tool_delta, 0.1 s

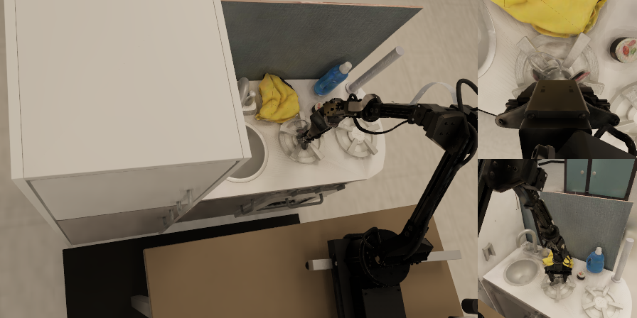R 458 801 355, 0 100 -1, 81 0 59, 39. Camera 850, 30 90 31, 95 -32 0

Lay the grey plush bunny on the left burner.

R500499501499502500461
